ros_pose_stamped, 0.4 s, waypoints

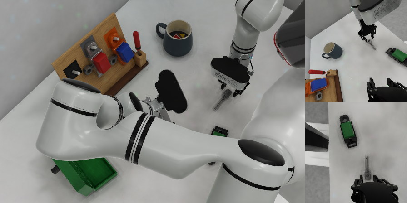R 225 -159 39, 0 0 -100, 100 5 0, 35. L 282 56 105, 10 -48 -87, -88 36 -30, 45. Camera -31 463 1079, 33 -37 -87, -75 -66 0
right_pose: {position: {x: 0.2253, y: -0.1592, z: 0.0392}, orientation: {x: 0.690, y: 0.724, z: 0.002, w: 0.001}}
right_gripper: {position: 0.0347}
left_pose: {position: {x: 0.2818, y: 0.0558, z: 0.1053}, orientation: {x: 0.512, y: -0.820, z: 0.239, w: 0.086}}
left_gripper: {position: 0.0451}

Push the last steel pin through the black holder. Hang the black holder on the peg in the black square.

right_gripper: {position: 0.0356}
left_pose: {position: {x: 0.1986, y: 0.0560, z: 0.0722}, orientation: {x: 0.664, y: -0.677, z: 0.268, w: 0.173}}
left_gripper: {position: 0.0447}
